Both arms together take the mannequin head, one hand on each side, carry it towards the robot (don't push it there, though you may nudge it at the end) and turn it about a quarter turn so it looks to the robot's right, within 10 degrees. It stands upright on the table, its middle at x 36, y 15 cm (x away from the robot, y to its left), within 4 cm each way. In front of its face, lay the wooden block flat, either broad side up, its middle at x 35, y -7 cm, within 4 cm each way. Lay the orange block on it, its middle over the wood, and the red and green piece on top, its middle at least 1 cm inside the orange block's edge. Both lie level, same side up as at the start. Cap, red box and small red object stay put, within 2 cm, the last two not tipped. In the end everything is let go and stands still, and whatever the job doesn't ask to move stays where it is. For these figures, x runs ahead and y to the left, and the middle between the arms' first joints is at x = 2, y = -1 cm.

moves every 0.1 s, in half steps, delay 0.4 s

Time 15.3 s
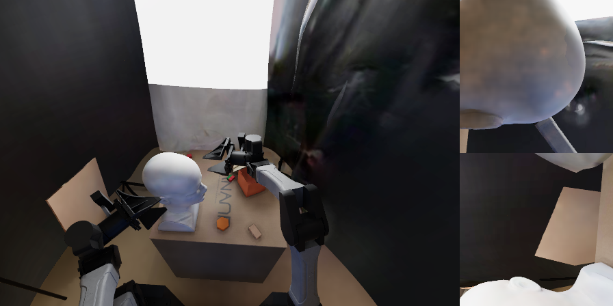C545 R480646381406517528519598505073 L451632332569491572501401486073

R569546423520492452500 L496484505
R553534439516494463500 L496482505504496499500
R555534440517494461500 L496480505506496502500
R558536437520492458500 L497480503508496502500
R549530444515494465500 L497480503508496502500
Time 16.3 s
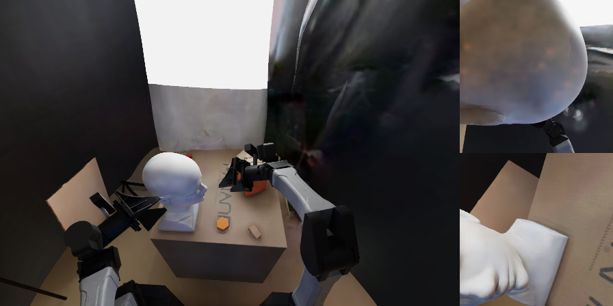C545 R499657361418552525557577528073 L451633332567492574499400491073

R554528450518494464500 L497480503508496502500
R558530445519494462500 L497480503508496502500
R559532446519492460500 L497482501506496502500
R552530449515494465500 L499486502
R556530444516492463500 L500492500
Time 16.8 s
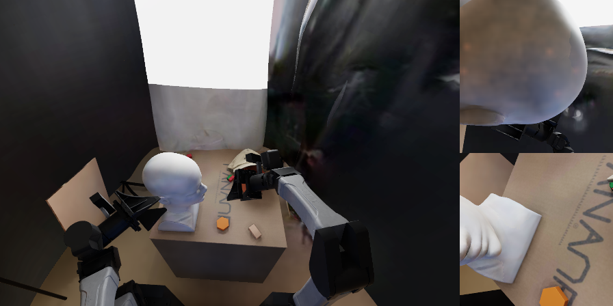C545 R509663351429566527570561537073 L451632332567492574499400490073

R558534443519492460500 L499494502
R551530447516492463500
R551530445517490461500
R551528453518490464500
R551530451515492465500
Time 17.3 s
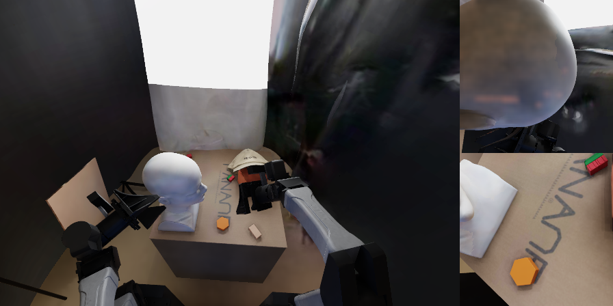C545 R518668343442576531579542544073 L450631332566491575500401487073

R548526456515492467500
R540522467515494471500
R535520469514494475500
R529516474511496478500
R523512482512496483500
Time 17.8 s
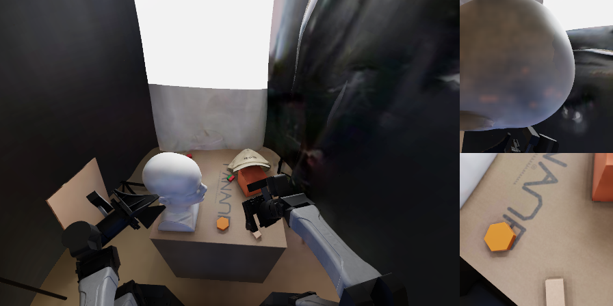C545 R527674333457584534583522551073 L450630332565490575501401487073

R520510483509496484500
R518510483509496486500
R515508486508498488500
R511502493509498492500
R506498500508500496500
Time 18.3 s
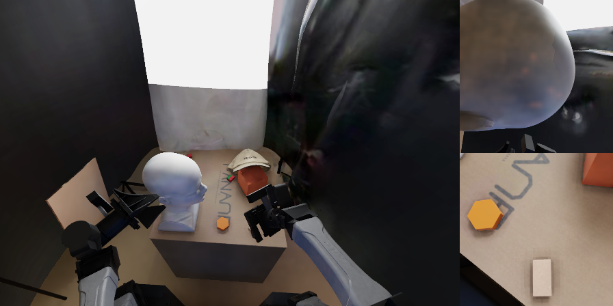C545 R532677328466587537584509554073 L450630332565491575500401488073

R504498501507500498500
R504498501507500498500
R504498501507500498500
R503498499507500498500
R502498501507500498500
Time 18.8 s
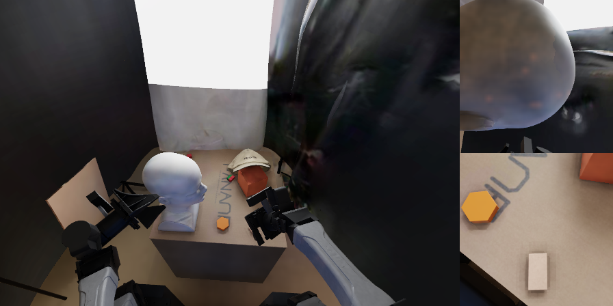C545 R534677327470587538583505555073 L450630332565491575500401488073

R502498501507500498500
R504498501507500498500
R502498501507500498500
R503498499507500498500
R502496501507500498500
R503498499507500498500
R502498501507500498500
R502498501507500498500
R498514506507500498500
R492530512506500500500
R486550519
R480564523
R477564526504498499500
R478554529508500501500
R481540527510502501500
R483532526510502501500
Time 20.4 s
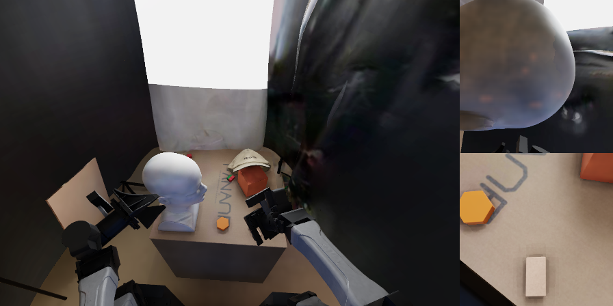C545 R533682329470587538583504556073 L450630332565491575500401488073

R484526522510502501500
R488524517508504501500
R490522512508504501500
R491520508506504500500
R491520508
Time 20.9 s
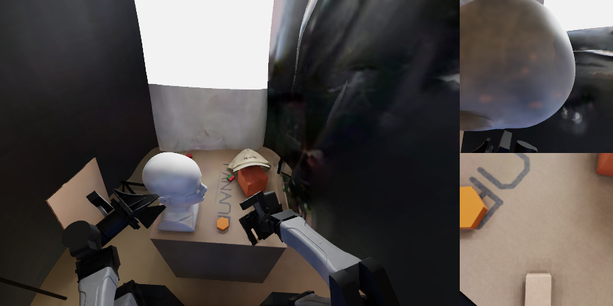C545 R530692332470588537582504557073 L450630332565491575500401488073

R494510506506504502500
R496502507506504502500
R498502506506504502500
hold
hold
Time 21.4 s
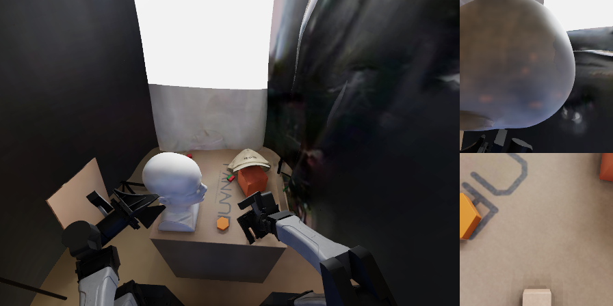C545 R529695335470587538582503557073 L450630332565491575500401488073

hold
hold
hold
R499502496
R499502496
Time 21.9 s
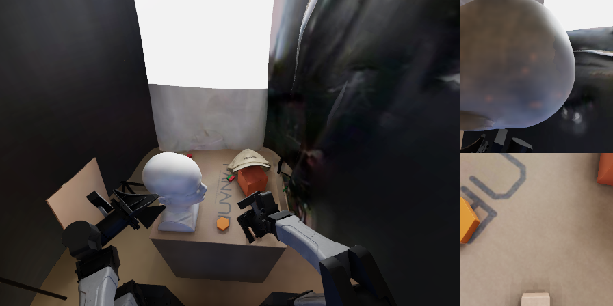C545 R528695336470587540582503557073 L450630332565491575500401488073

R499502496
R499502496
R499502496
R500502494
R501502496
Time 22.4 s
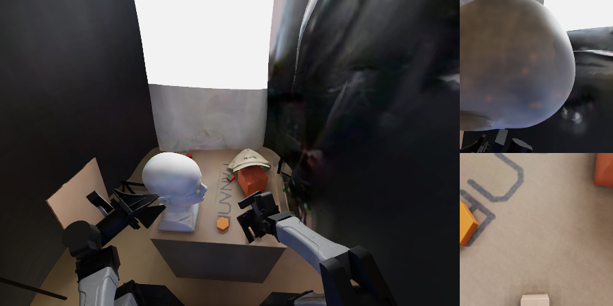C545 R528695336470586541583503555073 L450630332565491575500401488073

R501502496
R501502496
R501502496
R501502496498498499460
R501502496498498499460
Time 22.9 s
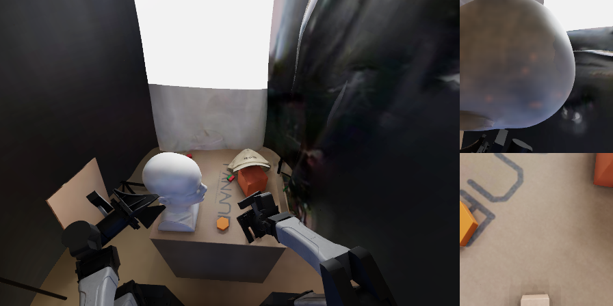C545 R528695336470586542583502555073 L450630332565491575500401488073

R501502496498498499460
R501502496498498499460
R501502496498500499475
R501502496498500499477
R501502496498500499477
R501502496498500499477
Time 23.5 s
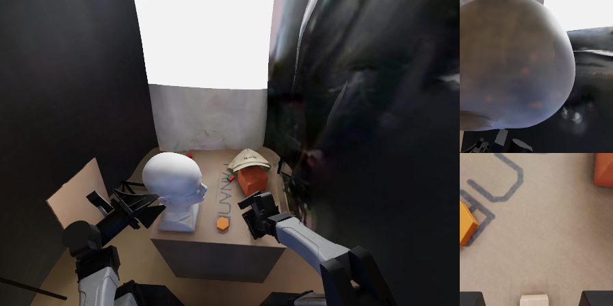C545 R528695336470586542583502555024 L450630332565491575500401488073

R502482492
R505464491
R510440482
R512420481
R499414504504494501490
R484420522502490501490
R465450543500484500490
R454474559498482499490
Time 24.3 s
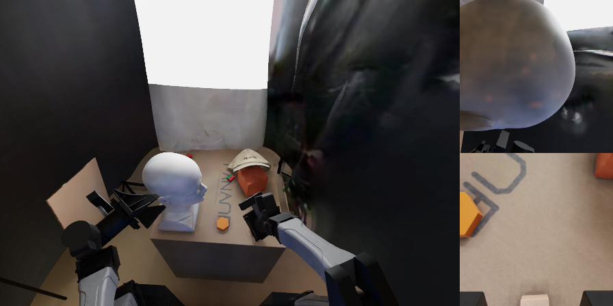C545 R529692333471587540583503555023 L450630332565491575500401488073

R452494552496482499490
R448498557498480499490
R443494566502480501490
R447490567506482502490
R452510558505484504490
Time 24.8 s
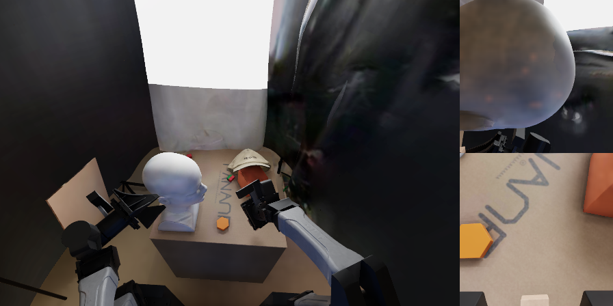C545 R525682340469586540581502559023 L450630332565491575500401488073

R460526546505486504490
R469524536505488504490
R476524528505490504490
R480520523509492505490
R483524520507494504490
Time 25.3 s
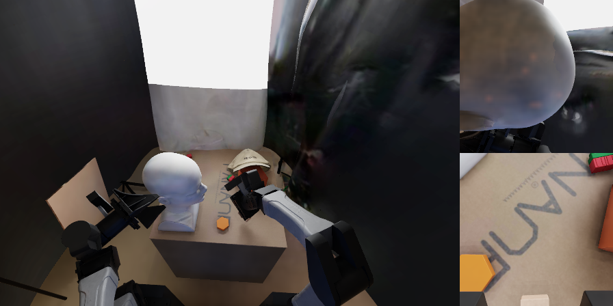C545 R518686349467588535576503565023 L450630332565491575500401488073

R486528510504494501490
R487528508502494501490
R489520509504494501490
R490518512506496502490
R492516512506496502490
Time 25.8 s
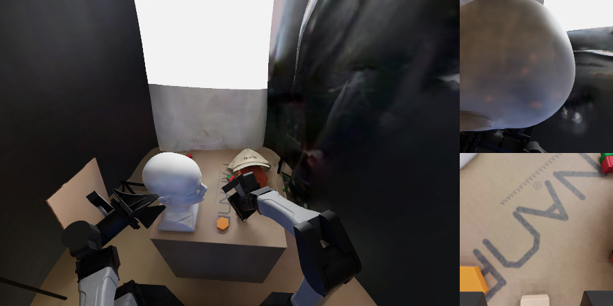C545 R516693352466588535575503566023 L450630332565491575500401488073

R493508515506496502490
R492502518508496502490
R492502518506496502490
R492502518506496502490
R493502515506496502490
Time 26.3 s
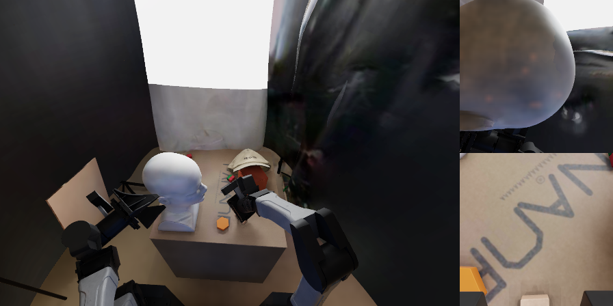C545 R515695351466588534575503567023 L450630332565491575500401488073

R496502513
R496502511
R496502511
R496502511
R496502511
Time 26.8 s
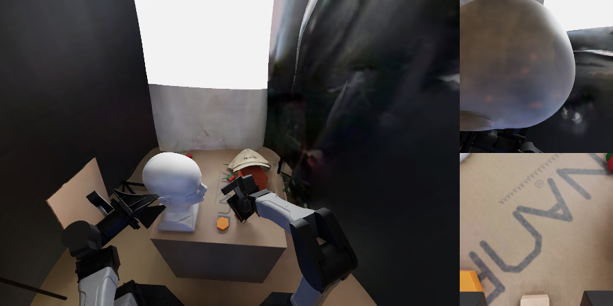C545 R515695352465587536575502567023 L450630332565491575500401488073

R496502511
R496502511
R497502510
R495502509
R496502505
R496502505
R496502505
R497502503
R499502504
